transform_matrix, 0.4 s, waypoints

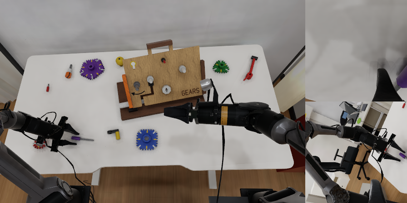R 234 -24 320, 13 97 -20, 39 -23 -89, 39. L 231 380 18, -6 -52 -85, 99 -10 -1, 37. Camera 14 -10 873, 41 6 -91, 2 -100 -6
right matrix: 0.911 0.390 0.133 0.234 -0.042 -0.234 0.971 -0.024 0.410 -0.891 -0.197 0.320; gripper: 0.039
left matrix: 0.085 0.995 -0.062 0.231 0.847 -0.104 -0.521 0.380 -0.525 -0.008 -0.851 0.018; gripper: 0.037

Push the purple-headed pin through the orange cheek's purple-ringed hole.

right matrix: 0.912 0.389 0.133 0.234 -0.042 -0.234 0.971 -0.024 0.408 -0.891 -0.197 0.320; gripper: 0.040
left matrix: 0.086 0.995 -0.050 0.234 0.855 -0.100 -0.510 0.381 -0.512 0.001 -0.859 0.017; gripper: 0.000
